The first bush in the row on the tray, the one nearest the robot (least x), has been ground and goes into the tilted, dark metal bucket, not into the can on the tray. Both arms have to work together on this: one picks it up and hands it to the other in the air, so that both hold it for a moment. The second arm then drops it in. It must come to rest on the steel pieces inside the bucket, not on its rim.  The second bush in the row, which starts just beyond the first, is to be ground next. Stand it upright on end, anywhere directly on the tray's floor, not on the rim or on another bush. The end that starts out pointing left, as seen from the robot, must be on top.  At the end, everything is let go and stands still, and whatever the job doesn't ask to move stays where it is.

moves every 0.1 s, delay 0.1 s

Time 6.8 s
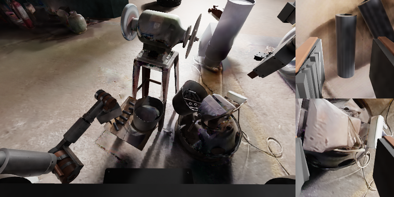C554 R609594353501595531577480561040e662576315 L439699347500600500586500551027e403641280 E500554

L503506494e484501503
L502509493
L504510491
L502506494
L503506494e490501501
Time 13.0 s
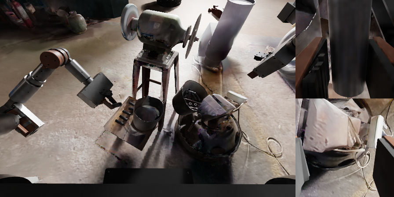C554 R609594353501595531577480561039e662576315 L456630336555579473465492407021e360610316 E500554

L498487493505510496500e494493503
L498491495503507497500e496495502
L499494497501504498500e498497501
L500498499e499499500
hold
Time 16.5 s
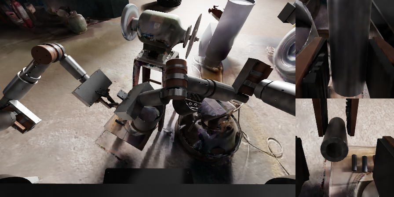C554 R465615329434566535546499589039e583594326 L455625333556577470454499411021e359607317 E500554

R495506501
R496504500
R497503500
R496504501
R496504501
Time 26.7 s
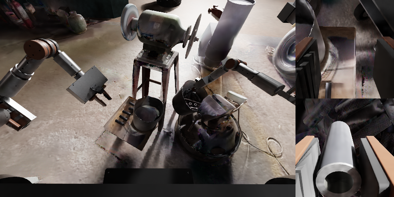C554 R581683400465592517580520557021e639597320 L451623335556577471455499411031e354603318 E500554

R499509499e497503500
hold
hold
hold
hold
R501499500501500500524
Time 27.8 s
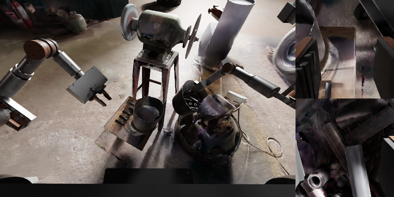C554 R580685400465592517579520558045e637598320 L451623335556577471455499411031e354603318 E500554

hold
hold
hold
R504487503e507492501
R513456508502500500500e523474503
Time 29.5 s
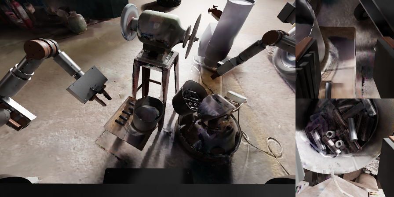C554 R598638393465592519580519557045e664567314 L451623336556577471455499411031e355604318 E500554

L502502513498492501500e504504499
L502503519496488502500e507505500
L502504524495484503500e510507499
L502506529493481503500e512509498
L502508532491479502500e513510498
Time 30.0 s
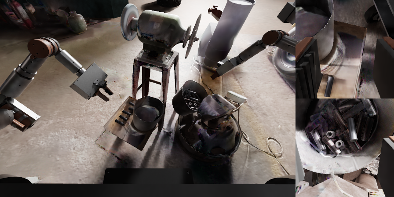C554 R598638393465592519580519557045e664567314 L452624347560577479479490403031e358607317 E500554

L500510535490476503500e515512497
L498512536489473503500e517513496
L496515537487471503500e518514495
L493519536484469503500e520514495
L492522534483468502500e521514494
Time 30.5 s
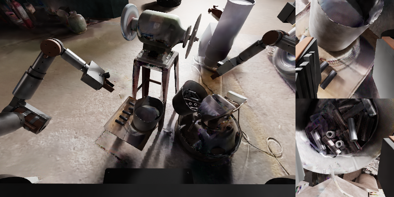C554 R598638393465592519580519557045e664567314 L450632367562578494531468411031e367613315 E500554

L491526531482467502500e522514493
L489530527480467503500e523513493
L488534522478467503500e524513493
L487537517477466503500e525513492
L487541511477467503500e525513490
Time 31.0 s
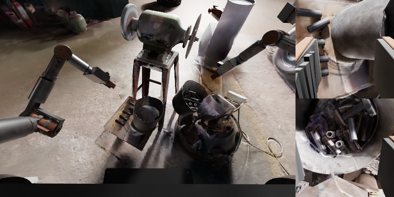C554 R598638393465592519580519557045e664567314 L443648381558582502577447464031e379620312 E500554

L488543504477468503500e524512489
L490544498476469504500e524511489
L491545492476470505500e524510489
L493544487477472505500e524509488
L495543481478474505500e523509488
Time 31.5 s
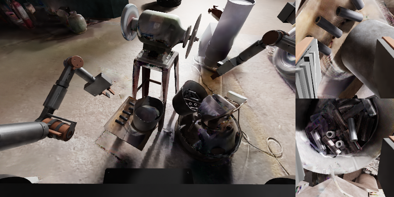C554 R598638393465592519580519557045e664567314 L437672380550586497581454536031e391626306 E500554

L498541478479476505500e521508488
L499538476480478505500e520506489
L500534474481480506500e518505490
L502530474483483506500e516504491
L502526476485486505500e515503492
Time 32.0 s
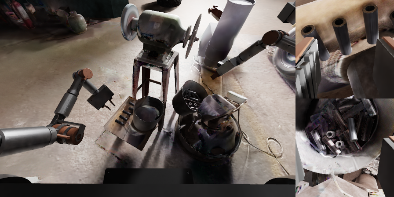C554 R598638393465592519580519557045e664567314 L435691367544589485561483577031e401629301 E500554

L503521479488488504500e513502493
L503516482490490503500e510502494
L502511486493493503500e507501496
L501507492496497502500e504501497
L501503497e501500500
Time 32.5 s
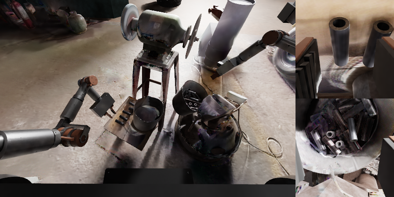C554 R598638393465592519580519557045e664567314 L436700359541588477549500587031e406630298 E500554

hold
hold
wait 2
L505502498
L510505495
L510505495
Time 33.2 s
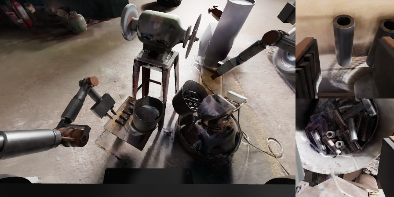C554 R598638393465592519580519557045e664567314 L438701358542588477548500588031e407630298 E500554

L510505494500499500500
L511505494e495506493
L510506494e491506495
L506507495
L507508495
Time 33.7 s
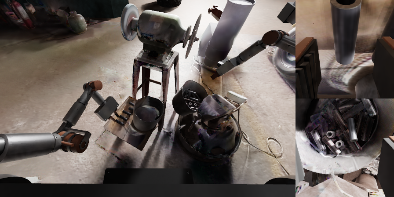C554 R598638393465592519580519557045e664567314 L443704355542588477548501588031e407632295 E500554

L505510497
L503511498
L501506499e489502500
L500506500e487502501
L497509500
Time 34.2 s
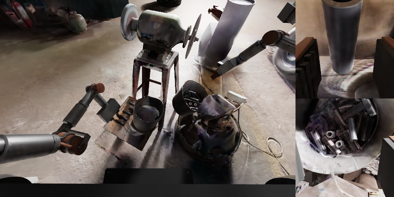C554 R598638393465592519580519557045e664567314 L445708354542588477548500588031e405633295 E500554

L499506499
L500503499
L500503500
L500502500500500500495e492501501
L500501500500500500495e492501500
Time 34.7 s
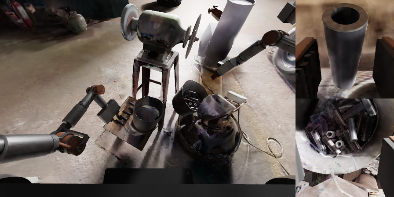C554 R598638393465592519580519557045e664567314 L445710354542588477547501588028e404633295 E500554

L498501500500500500490
L500500500500500500490
L500500499500500500490
L500500500500500500495
L500500500500500500495
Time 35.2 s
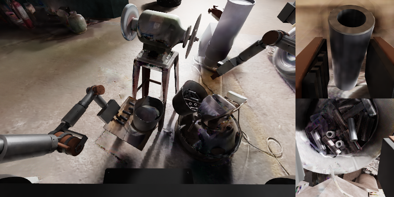C554 R598638393465592519580519557045e664567314 L444710354542588477548501588021e402633295 E500554

L500494500500500500495
L500488500500500500505
L500486500
L500486500
L500486500
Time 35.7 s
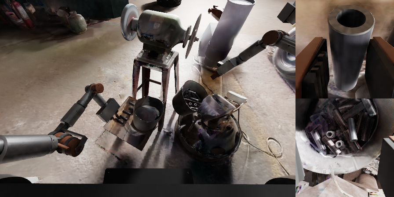C554 R598638393465592519580519557045e664567314 L444705354542588477547501588021e401633295 E500554

L500491501e491501501
L500498501e491501501
hold
hold
hold
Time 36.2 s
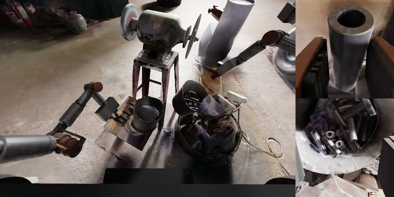C554 R598638393465592519580519557045e664567314 L444703354541588477547501588021e400635293 E500554

hold
L500498499506503504500
L499496498512506509500
L501497496513506510500
L501497496513506510500
L500497496513507511500e490509485
L500497497513507511500e486508488
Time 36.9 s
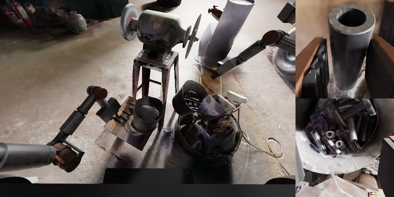C554 R598638393465592519580519557045e664567314 L444701353523597495557490581021e400639285 E500554

L499497497513507510500
L500497496512507510500
L500498496512507510500
L500498496513506510500
L500499495513506510500e488505490
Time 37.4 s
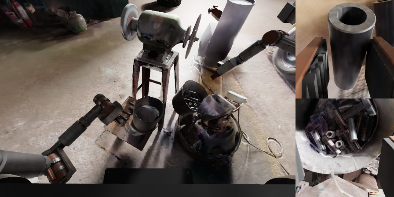C554 R598638393465592519580519557045e664567314 L443699352504598518569484570021e396643278 E500554

L500499495513507511500e486504492
L499500496513507511500
L500500495513507510500
L500501495513507511500
L500501495513507511500
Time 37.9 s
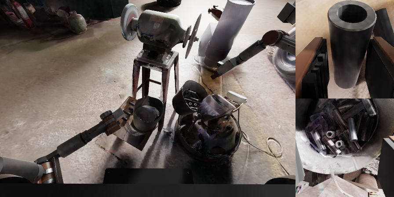C554 R598638393465592519580519557045e664567314 L443698351490590542580482557021e392645272 E500554

L500501494513507511500
L500502494513507511500
L501502494513507511500
L500502494513507511500
L500502495513507511500e501504479
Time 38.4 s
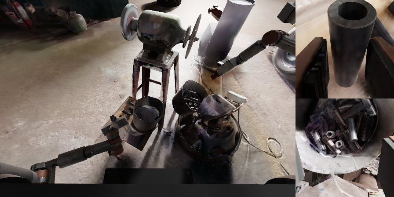C554 R598638393465592519580519557045e664567314 L443698349479571568591488540021e389647265 E500554

L500502495513507511500e503505475
L500503493512506510500
L500503494511505509500
L500502496508504506500e503502484
L500503498505503504500e505502482
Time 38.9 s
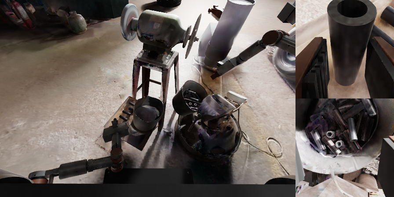C554 R598638393465592519580519557045e664567314 L444699347477553582595495529021e389648259 E500554

L498504498503501503500
L500503499502501502500
L500503499502501501500
L500503499e504501489
L500502500e506501488
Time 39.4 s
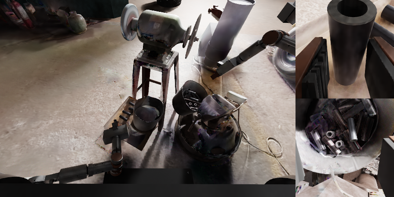C554 R598638393465592519580519557045e664567314 L444701346478549584596497527021e391649255 E500554

L499503499
L500502500
L500502500
L500502500
L500502500
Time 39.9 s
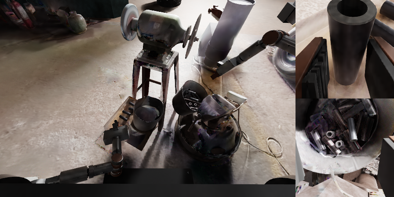C554 R598638393465592519580519557045e664567314 L443702346477549584596497528021e392649252 E500554

L500502500
L500502500e503500495
L500502500e503500495
L499502500
L500502500
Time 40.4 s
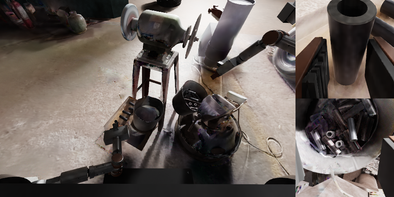C554 R598638393465592519580519557045e664567314 L443703346477549584596497528021e392649252 E500554

hold
hold
hold
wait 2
L500500501500500500519
L500500501500500500519
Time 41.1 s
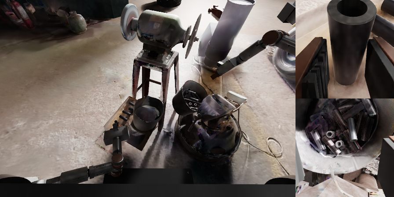C554 R598638393465592519580519557045e664567314 L443704346477549584596497528033e393649252 E500554

L500500500500500500506
hold
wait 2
L501496495
L502492491
L503491489
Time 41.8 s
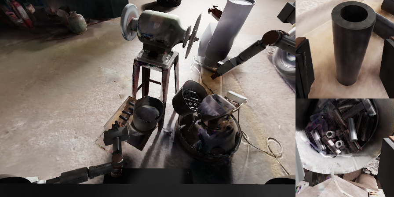C554 R598638393465592519580519557045e664567314 L443703344477549584596497528040e392649251 E500554

L503491489
L503491489
L503493491
L503492492
L502489492
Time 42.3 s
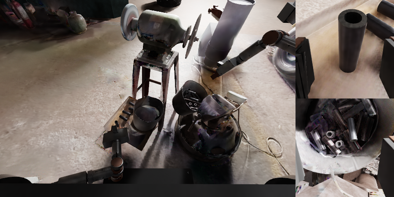C554 R598638393465592519580519557045e664567314 L444698340477549584596498528040e392649246 E500554

L502488492e503500487
L503489492e504499486
L502490491
L502491493
L501495496
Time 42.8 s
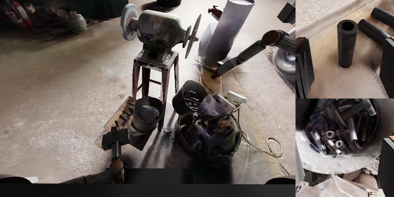C554 R598638393465592519580519557045e664567314 L446692335477549584596497528040e393649242 E500554

hold
hold
hold
hold
hold
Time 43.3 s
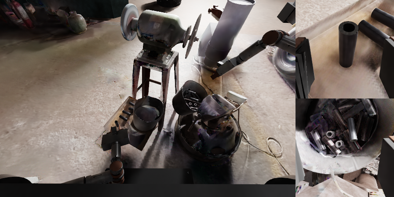C554 R598638393465592519580519557045e664567314 L446692335477549584596497528040e393649241 E500554

hold
hold
hold
hold
hold
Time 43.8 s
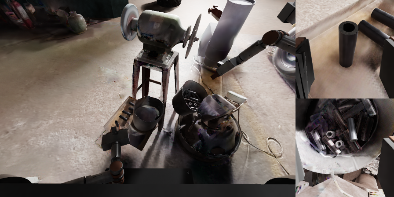C554 R598638393465592519580519557045e664567314 L446692335477549584596497528040e393649241 E500554

hold
hold
hold
hold
hold
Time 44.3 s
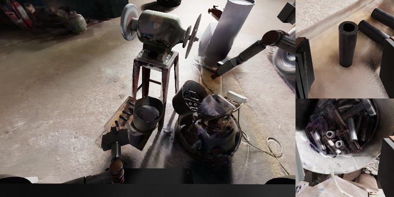C554 R598638393465592519580519557045e664567314 L446692335477549584596497528040e393649241 E500554

done
